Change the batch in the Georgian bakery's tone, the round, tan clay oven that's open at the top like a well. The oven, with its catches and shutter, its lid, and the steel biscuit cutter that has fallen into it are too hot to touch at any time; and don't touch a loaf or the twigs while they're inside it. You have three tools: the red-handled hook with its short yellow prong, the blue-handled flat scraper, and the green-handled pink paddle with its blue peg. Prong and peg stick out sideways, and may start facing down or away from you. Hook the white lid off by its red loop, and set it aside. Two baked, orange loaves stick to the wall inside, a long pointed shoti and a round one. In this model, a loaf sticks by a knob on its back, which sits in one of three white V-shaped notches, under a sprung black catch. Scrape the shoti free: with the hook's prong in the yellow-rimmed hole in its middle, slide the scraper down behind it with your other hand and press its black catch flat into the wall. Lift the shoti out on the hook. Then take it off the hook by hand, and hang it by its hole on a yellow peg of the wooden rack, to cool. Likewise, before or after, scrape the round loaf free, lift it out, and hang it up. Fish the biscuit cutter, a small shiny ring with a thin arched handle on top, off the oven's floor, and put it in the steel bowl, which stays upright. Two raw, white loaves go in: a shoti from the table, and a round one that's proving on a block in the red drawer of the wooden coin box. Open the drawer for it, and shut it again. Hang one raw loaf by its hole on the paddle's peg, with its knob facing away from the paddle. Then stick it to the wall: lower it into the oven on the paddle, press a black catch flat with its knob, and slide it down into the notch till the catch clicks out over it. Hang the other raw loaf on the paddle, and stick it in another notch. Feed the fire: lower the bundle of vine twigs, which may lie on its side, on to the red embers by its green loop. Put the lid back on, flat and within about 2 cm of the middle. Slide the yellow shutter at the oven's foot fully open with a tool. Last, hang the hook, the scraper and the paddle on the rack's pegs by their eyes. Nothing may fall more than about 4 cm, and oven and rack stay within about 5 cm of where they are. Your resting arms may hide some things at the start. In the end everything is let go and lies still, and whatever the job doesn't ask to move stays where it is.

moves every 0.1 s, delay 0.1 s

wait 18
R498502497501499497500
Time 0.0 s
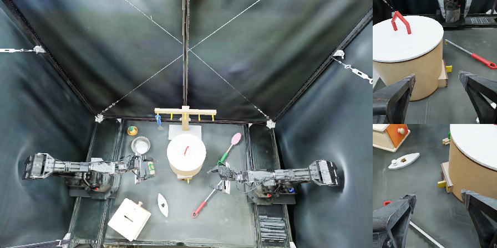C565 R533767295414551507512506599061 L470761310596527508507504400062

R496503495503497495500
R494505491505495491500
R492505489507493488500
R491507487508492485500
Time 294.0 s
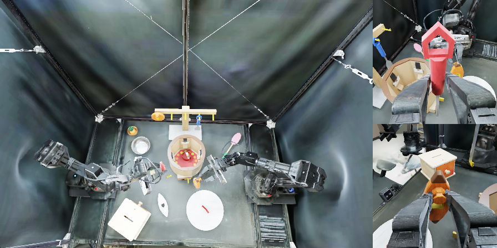C565 R521750292411519460459502591016 L482713299589533532533503406016

R500473519502513499490 L476508513500504501490
R498466520502516498490 L481509510500504501490
R498472515502513499490 L489509505500503502490
R499473515502514500490 L497509502
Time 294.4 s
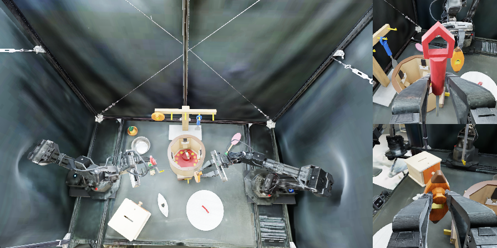C565 R521741298406521474474502597016 L473712305591531529529503404016

R499471520502517499490 L503509498
R499475518502514499490 L505509497
R498474521502515499490 L505506496
R498473526502517498490 L505504495500501501490
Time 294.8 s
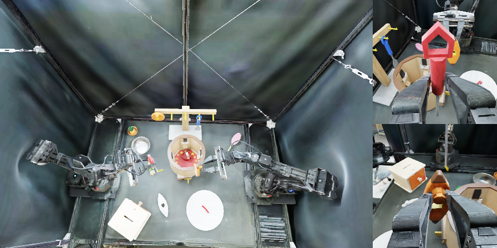C565 R521733304403524491491503600016 L473712305591531528529503404016

R499477521502514499490 L505504495
R497479525504513499490 L506503495
R494479532503516499490 L505504495
R494482530503515499490 L505505496
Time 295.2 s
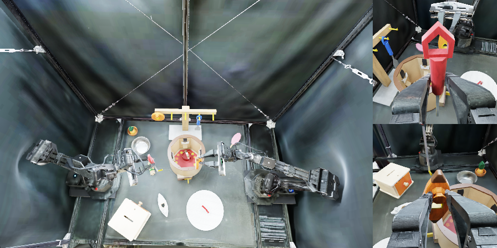C565 R520726312404526508510504599017 L473712305591531528529503404016

R495481532504514500490 L506505495
R495478534505515500490 L506505495
R495476536505516501490 L506505495
R494476538506517500490 L506505496
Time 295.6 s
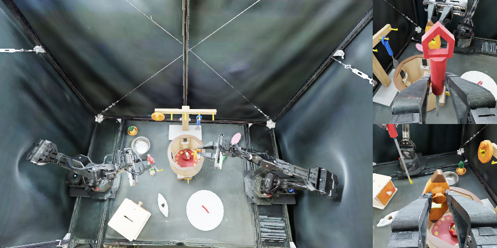C565 R518720323407528525527504596017 L473712305591530528529503404016

R493477540506517499490 L506505496
R494479533506514500490 L506505495
R492483532506515498490 L505505496
R490485533505518497490 L505505496
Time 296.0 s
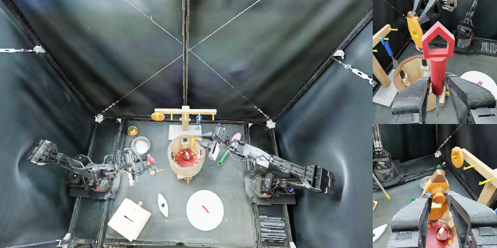C565 R517716335415530543546503589017 L473712305591530528529503404016

R492488523506512498490 L505505496
R492489521507513498490 L505506496
R491490521504515499490 L505505496
R491490516504512499490 L505505496
